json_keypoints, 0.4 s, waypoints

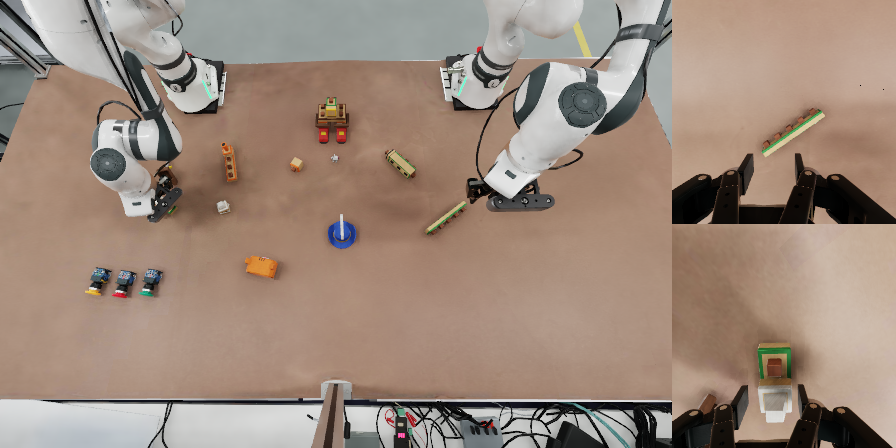R 420 -573 21, -17 -24 -96, 83 -56 -1, 54. L 502 388 203, 0 -1 -100, 2 -100 1, 46. Camera 826 28 928, -33 -2 -94, 0 100 -2
{"right": {"points": [440.2, -543.7, 135.2, 389.2, -552.0, 20.8, 450.3, -593.2, 20.3]}, "left": {"points": [501.9, 389.0, 323.3, 502.3, 355.3, 203.6, 501.1, 421.1, 203.1]}}

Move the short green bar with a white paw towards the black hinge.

{"right": {"points": [441.2, -547.5, 128.9, 393.0, -553.3, 13.2, 453.7, -593.7, 13.0]}, "left": {"points": [501.6, 388.6, 323.3, 502.3, 355.2, 203.5, 500.9, 420.5, 203.1]}}
